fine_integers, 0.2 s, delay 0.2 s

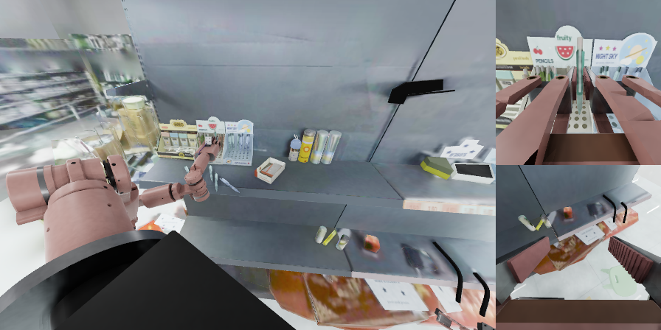R 566 -443 -216, 72 3 -69, 1 -100 -3, 81. L 589 606 144, 86 51 -5, 51 -86 1, 9. Base. Head 34 34. Camera 48 29 529, 67 46 -58, 57 -82 0
56621,-44342,-21567,-28649,-34,-12177,8140,58910,60565,14377,-19743,-5558,-18747,871,0,0,0,5991,5990

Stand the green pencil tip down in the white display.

56628,-44330,-21561,-28649,-35,-12173,8140,59637,61376,13807,-19171,-5326,-19057,486,0,0,0,5978,5993
